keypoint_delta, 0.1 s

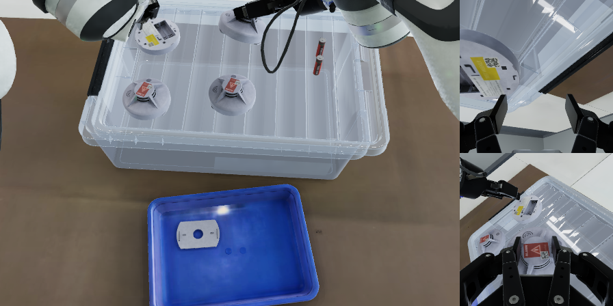R 25 588 654, -79 55 28, 54 40 74, 45. L -234 667 683, -27 88 38, -86 -4 -51, 72. Camera 910, -1 87 50, 100 1 0

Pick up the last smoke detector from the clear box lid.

R484513503539537539496494484 L498494498506500512498494508
